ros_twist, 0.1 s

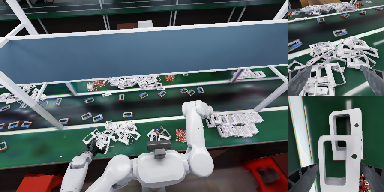R 407 -432 88, 8 2 -100, -100 5 -8, 64. L 258 397 195, 76 -33 -57, -40 -92 0, 83. Camera -124 74 1224, 62 -4 -78, -9 -100 -2

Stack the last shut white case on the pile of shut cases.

right_twist: {linear: {x: -0.033, y: -0.022, z: 0.002}, angular: {x: -0.09, y: 0.14, z: 0.25}}
right_gripper: {position: 0.051}
left_twist: {linear: {x: 0.000, y: 0.000, z: 0.000}, angular: {x: 0.00, y: 0.00, z: 0.00}}
left_gripper: {position: 0.083}
